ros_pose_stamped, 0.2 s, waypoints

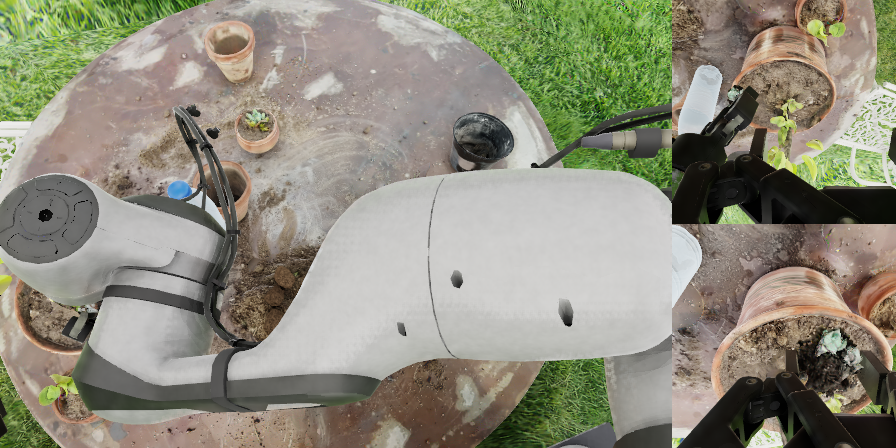R 483 266 223, 18 25 -95, -76 64 2, 51. L 344 366 389, 48 -1 -88, -2 100 -2, 89. Camera 220 34 841, 39 -14 -91, -34 -94 0
right_pose: {position: {x: 0.4827, y: 0.2659, z: 0.2234}, orientation: {x: -0.415, y: 0.896, z: 0.076, w: 0.137}}
right_gripper: {position: 0.0506}
left_pose: {position: {x: 0.3440, y: 0.3656, z: 0.3888}, orientation: {x: -0.012, y: 0.969, z: -0.006, w: 0.247}}
left_gripper: {position: 0.0888}

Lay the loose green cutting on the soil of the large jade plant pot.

right_pose: {position: {x: 0.4971, y: 0.2726, z: 0.2172}, orientation: {x: -0.418, y: 0.893, z: 0.070, w: 0.148}}
right_gripper: {position: 0.0499}
